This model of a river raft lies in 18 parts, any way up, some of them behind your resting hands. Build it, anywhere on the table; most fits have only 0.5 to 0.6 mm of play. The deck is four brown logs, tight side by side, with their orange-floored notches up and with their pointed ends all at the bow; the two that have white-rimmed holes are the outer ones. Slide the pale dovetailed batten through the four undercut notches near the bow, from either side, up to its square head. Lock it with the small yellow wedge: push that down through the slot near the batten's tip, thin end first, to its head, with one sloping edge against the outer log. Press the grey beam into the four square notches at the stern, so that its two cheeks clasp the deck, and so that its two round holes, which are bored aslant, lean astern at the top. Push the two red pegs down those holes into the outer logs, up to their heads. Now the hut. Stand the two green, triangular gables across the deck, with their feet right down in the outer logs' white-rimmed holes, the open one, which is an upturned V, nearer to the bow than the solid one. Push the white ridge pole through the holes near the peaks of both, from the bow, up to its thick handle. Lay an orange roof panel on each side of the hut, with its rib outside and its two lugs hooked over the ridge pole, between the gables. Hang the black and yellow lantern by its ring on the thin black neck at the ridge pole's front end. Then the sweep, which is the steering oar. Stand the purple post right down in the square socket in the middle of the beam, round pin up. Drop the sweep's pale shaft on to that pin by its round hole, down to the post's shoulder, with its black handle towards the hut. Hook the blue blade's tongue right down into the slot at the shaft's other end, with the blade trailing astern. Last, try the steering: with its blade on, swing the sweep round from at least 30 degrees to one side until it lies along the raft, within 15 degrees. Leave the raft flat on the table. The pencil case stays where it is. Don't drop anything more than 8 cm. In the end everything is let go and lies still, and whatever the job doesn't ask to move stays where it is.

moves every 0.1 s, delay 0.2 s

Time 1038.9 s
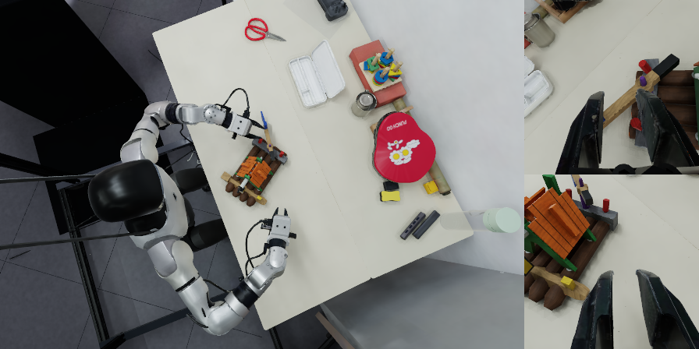C579 R514728264514548587599498485018e469693193 L498727324584551479460531414026e416715339

R510501462505506498500 L504501499507507511500
R510501461506506499500 L504501499507507511500
R510501461506506498500 L505500501507507510500
R511501462506508498500 L506500502509508511500
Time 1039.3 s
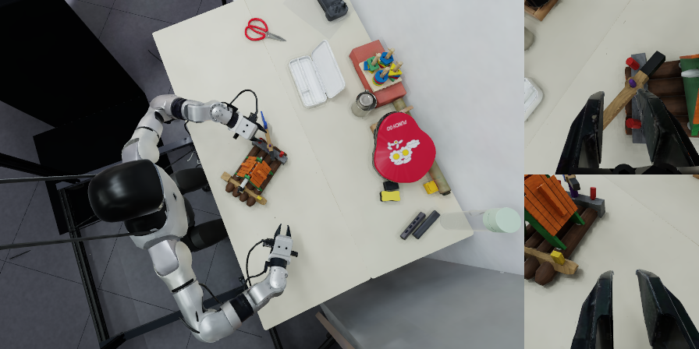C579 R516731250519544588598498480018e465693190 L499727321573563474445531422026e422708341

R509503464507509499500 L506499501509509512500
R507501473505507499500 L505500503508506509500
R505499485503504499500 L505501503508506510500
R503499494 L507499500509508511500
